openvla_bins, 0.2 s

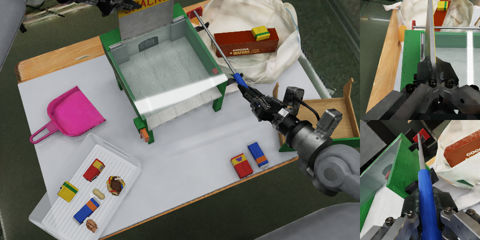R 156 -81 941, -59 -61 54, 73 -12 67, 17. L -93 -256 849, 64 -3 77, 46 82 -35, 5. Camera 979, 0 -39 -92

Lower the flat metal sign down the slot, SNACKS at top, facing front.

128 128 129 128 128 128 112 128 128 128 128 128 128 0
